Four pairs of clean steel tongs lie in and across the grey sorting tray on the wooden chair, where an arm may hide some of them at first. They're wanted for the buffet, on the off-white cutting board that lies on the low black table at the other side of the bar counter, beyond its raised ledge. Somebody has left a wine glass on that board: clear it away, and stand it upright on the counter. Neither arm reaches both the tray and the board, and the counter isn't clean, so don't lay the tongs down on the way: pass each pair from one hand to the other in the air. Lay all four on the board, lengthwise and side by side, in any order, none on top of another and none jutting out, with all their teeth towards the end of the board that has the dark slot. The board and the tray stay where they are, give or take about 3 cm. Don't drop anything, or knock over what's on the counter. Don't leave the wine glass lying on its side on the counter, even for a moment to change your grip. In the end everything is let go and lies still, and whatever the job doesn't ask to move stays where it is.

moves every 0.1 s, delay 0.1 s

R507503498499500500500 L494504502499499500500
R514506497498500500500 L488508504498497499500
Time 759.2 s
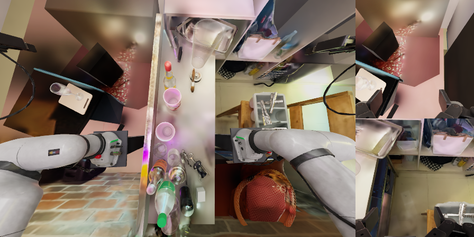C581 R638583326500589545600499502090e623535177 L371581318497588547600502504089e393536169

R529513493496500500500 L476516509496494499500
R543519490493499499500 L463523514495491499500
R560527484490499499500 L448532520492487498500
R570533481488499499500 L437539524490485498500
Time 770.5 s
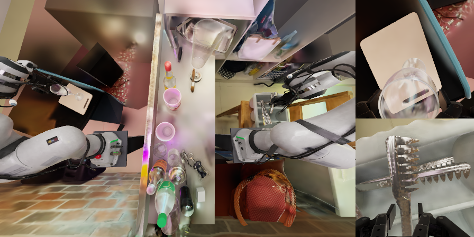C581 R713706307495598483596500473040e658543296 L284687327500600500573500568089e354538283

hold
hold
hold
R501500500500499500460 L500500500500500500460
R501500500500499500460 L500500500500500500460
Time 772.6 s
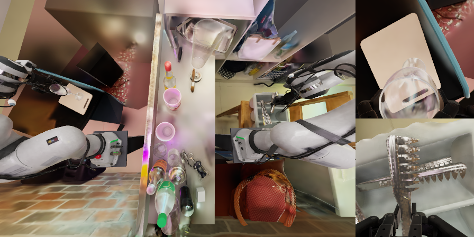C581 R714703308495598483596500473021e657541294 L284685327500600501573500569084e355537282

R495442498 L500444497
R493437499 L501440496
R491437499 L502440496
R490448499 L503450496
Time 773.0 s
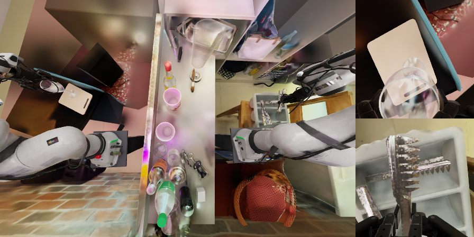C581 R715691308495598483597501475021e653533289 L284674328501600502574498568084e358531277

R491459499 L503461496
R493476498 L502477497498498501490
R495488498 L500488497497498502490
R497496499498502498490 L498495497497499502490
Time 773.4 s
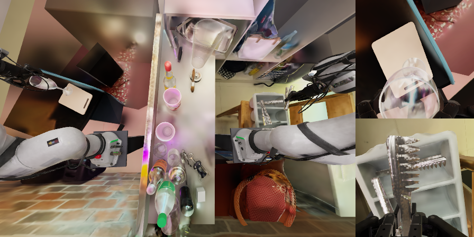C581 R713676308494599484597502475021e648524280 L285660328502600503574497567084e362524270

R498500499497502498490 L497498497497499502490
R499500500497501498490 L497497498497498502490
R500499501498501498490 L496497499497499502490
L497497500498499502490
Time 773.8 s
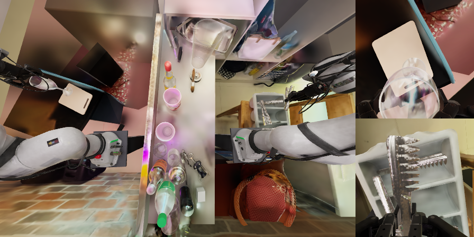C581 R713676307494598484597502475021e648523279 L285660327501600502574498568084e362524270

L498497501
L498498501
L498498501
L498498501
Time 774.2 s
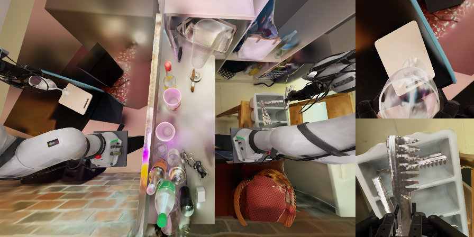C581 R712675308495598483597500474021e647523279 L285660327500600500573500568084e363524270

L498498501
L499499501
hold
hold
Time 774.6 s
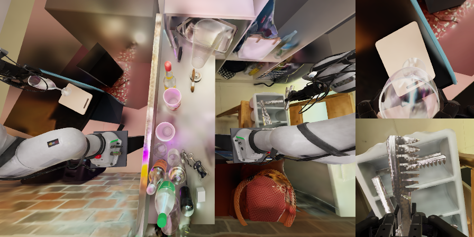C581 R713675308495598483596500474021e647523279 L284659327500600500573500568084e363524270

hold
L502493498
L504486496
L509471491
L514458486500501500490
L524442481501502500490
L533431477501503499490
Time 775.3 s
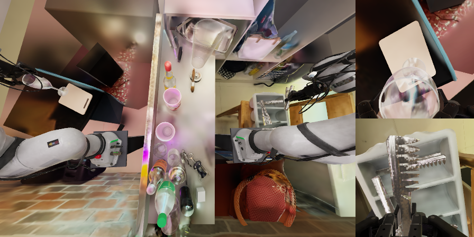C581 R713675308495598483596500474021e647523279 L284654325499600499573501568084e364522267

L545424476502504499490
L552422477503505499490
L561425482504507499490
L566430486504508499490
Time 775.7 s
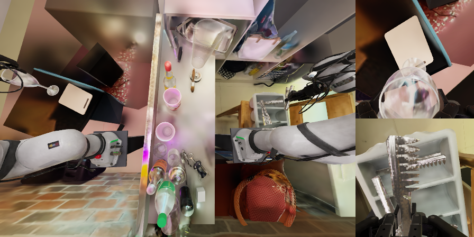C581 R713675308495598483596500474021e647523279 L294629318499600497576502565084e373512246

L573437493503510500490
L577442498503511500490
L581449504503512501490
L583454508503512501490
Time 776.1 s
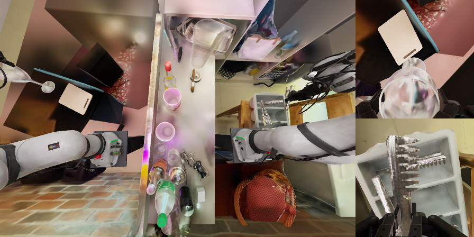C581 R713675308495598483596500474021e647523279 L313609315501600498581501558084e382509224

L585462512502513501490
L586467514502514501490
L587472516502514501490
L589475517502514500490
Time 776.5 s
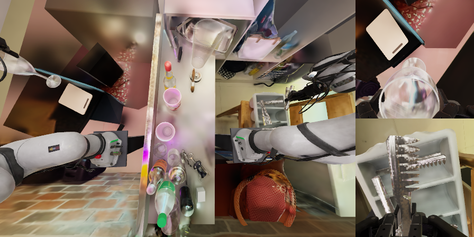C581 R713675308495598483596500474021e647523279 L334597317500600499587501549084e387511212

L592478515502514499490
L595479512502514497490
L596481507502514497490
L596481504502514497490
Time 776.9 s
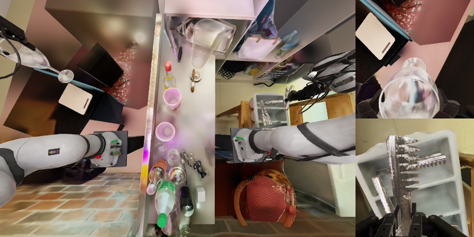C581 R713675308495598483596500474021e647523279 L363588320497600498594503535084e389513205

L596482499502514497490
L597483495502514497490
L597484490502514497490
L596485487502513497490
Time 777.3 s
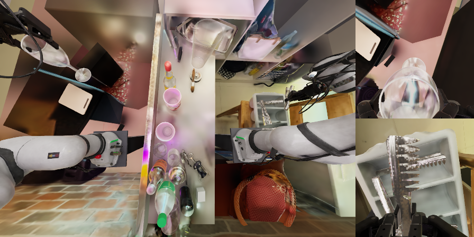C581 R713676308495598483596500474021e647523279 L389584319497600499598503522084e389514200

L596487483501513496490
L595488480501513496490
L594490476501513496490
L594491474500513496490
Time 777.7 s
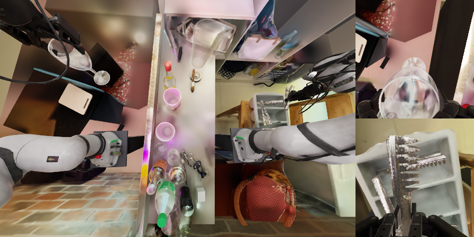C581 R713676308495598483596500474021e647523279 L412581314497600500599503511084e389515197

L594492472500513496490
L595492472500512496490
L596493474499512496490
L598494477498512496490
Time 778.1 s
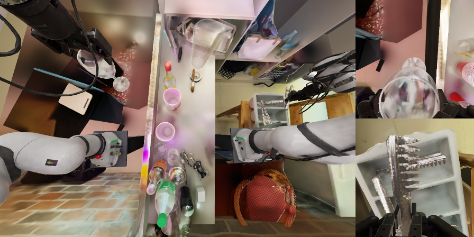C581 R713676308495598483596500474021e647523279 L440578303497600502600503498084e388516196

L601496481497512496490
L604498486496512496490
L607499490495511496490
L611500494495511495490
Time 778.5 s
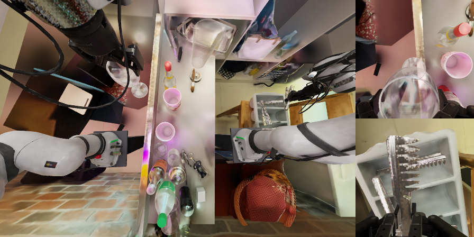C581 R713676308495598483597500474021e647523279 L464576295496600505599505487084e391514201

L613500498495511495490
L614500501495511495490
L613500505495510496490
L614501508494509495490
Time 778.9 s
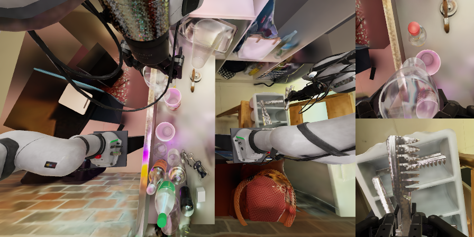C581 R713676308495598483597500474021e647523279 L488576291496600505598505479084e397511213

L615503509493509495490
L616506509492509494490
L613519507491509495490
L609531505490508496490
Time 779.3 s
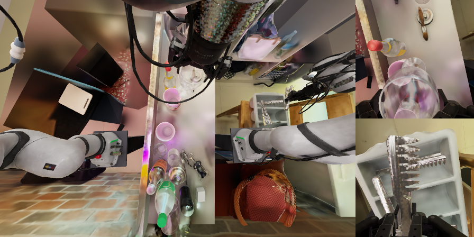C581 R713676308495598483597500474021e647523279 L515575293496600509596506471084e408511239

L593553503490507497490
L578569502490506497490
L554583502492505497490
L537588503494504497490
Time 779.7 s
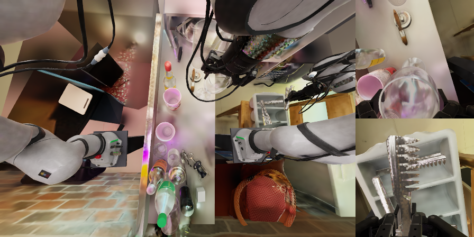C581 R713676308495598483597500474021e647523279 L541590295497600505593505464084e427525261

L525587502496503496490
L517585500497502497490
L512577496497502497490
L511570494498502497490
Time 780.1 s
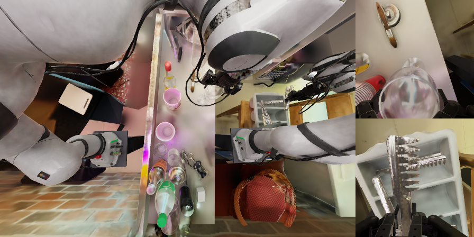C581 R713676308495598483597500474021e647523279 L547615297497600502592503462084e433532267

L511558493498502496490
L511550493498501496490
L510538493498501497490
L510529493498501497490
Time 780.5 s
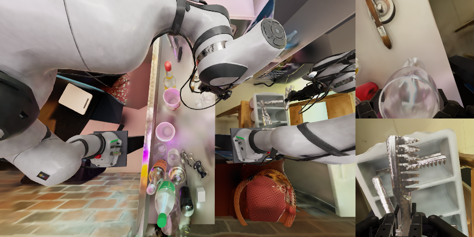C581 R713676308495598483597500474021e647523279 L547631297497600502592503461084e435535270

L511522493498501497490
L511519492498501496490
L511516492498500496490
L510514492497500496490
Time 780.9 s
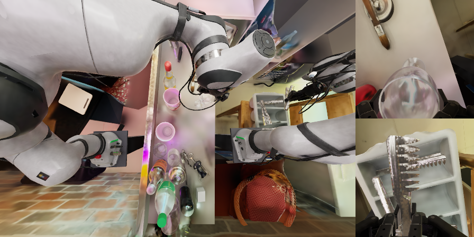C581 R713676308495598483597500474021e647523279 L547636297497600503592504461084e436537271

L510512493497500497490
L510510493497501497490
L510510493497501497490
L511510492497501497490
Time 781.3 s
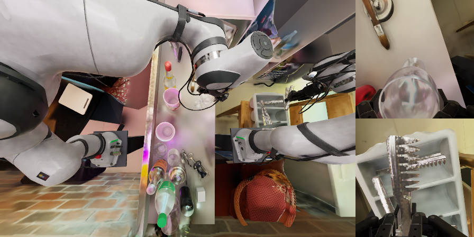C581 R713676308495598483597500474021e647523279 L547637297497600503592503461084e436537271

L509509493497501497490
L507507494498500498490
L504504496
L501503496
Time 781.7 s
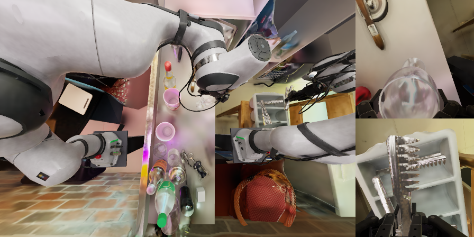C581 R713676308495598483597500474021e647523279 L549638296500600502592501460084e437538271

L501503496
L501503497
L500503497
L500503497
L500503497
L500503497
L500503497
L499503498
L499503498
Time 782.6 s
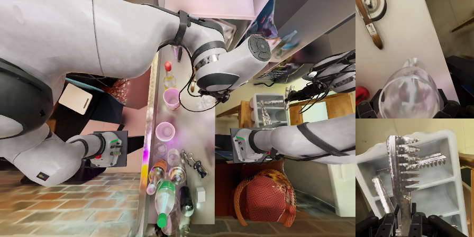C581 R713676308495598483597500474021e647523279 L550638296500600501592500461084e437538271

L499503498
L499503498
L499503498
L499503498
L499503499
L499503499
L499503499
R497494504 L499503499499501500514
R494488508500501500490 L499503499499501500505
R487475516499503500490 L499503499499501500505
R478463523499504500490 L499502499
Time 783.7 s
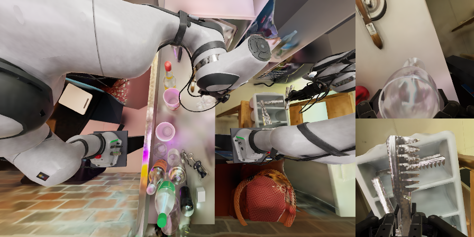C581 R713675308496598483597500474021e647523279 L550638296500600501592500461085e437538271

R466446532499506500490 L500491502
R456434537500507500490 L500478504
R447427539501508501490 L500465505
R442425537502509501490 L499456505
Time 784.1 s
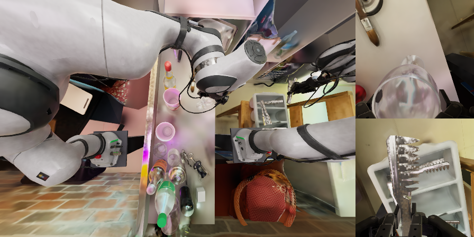C581 R706663319496598481595499470021e642519273 L550641294500600498592499461089e437539272

R438428534501509501490 L496445506
R437431531501509500490 L493437506502501502500
R434435529500509500490 L491424507504503501500
R433437529500509499490 L490415509505504500500
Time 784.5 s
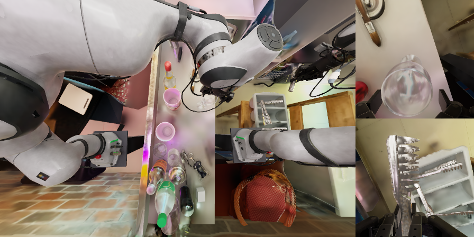C581 R689644332493598484593501463021e638512259 L552631294502600498592498462089e436536270

R431440527499509499490 L483413519512511494500
R431441526499509498490 L475416529518517490500
R429444523499510498490 L467429537523522486460
R428446521499510498490 L458444541526524484460
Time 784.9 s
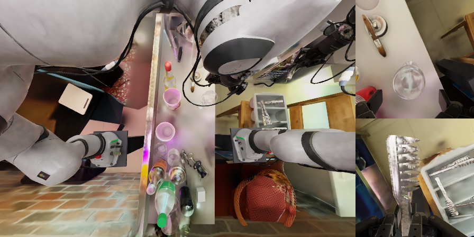C581 R668627342491598485589502455021e635510251 L553608299511599507587494452089e430528264

R424449517499511498490 L453458540528524485460
R421451515499511499490 L449467538529523486469
R416455511500511500490 L452473532526519489485
R413459507500512501490 L457476526524517491493
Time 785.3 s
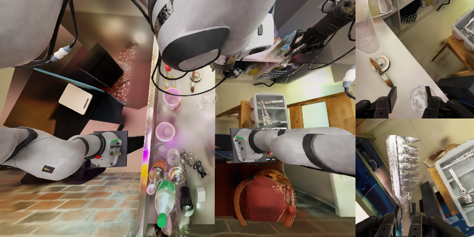C581 R647613349492599485585499448021e633509247 L547596311535591523571490431046e415516254

R411464501500512501490 L465479519519512494500
R410468496499512501490 L472481513516509496500
R409473490499512501490 L479484508511506499500
R409477485499512501490 L484486505508503500500
